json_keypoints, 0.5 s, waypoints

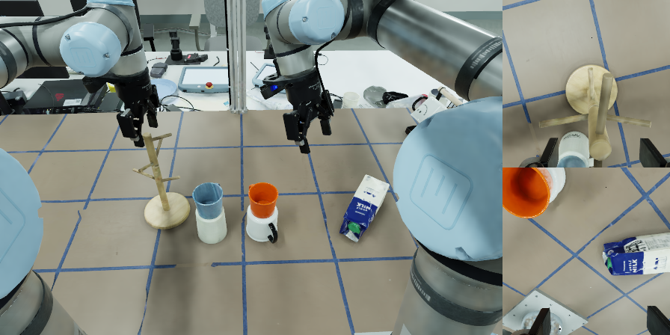R 441 -177 299, -30 -30 -91, 72 -70 -1, 88. L 498 223 291, -1 0 -100, 97 -24 -1, 75. Camera -125 1 773, 72 -3 -69, -4 -100 1
{"right": {"points": [476.7, -141.4, 407.9, 402.5, -139.6, 299.3, 479.7, -214.6, 298.6]}, "left": {"points": [499.0, 223.2, 411.1, 544.2, 212.2, 290.8, 452.3, 234.8, 291.4]}}

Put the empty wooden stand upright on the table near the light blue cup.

{"left": {"points": [497.4, 222.8, 495.5, 549.7, 210.3, 375.5, 445.6, 235.8, 375.4]}}
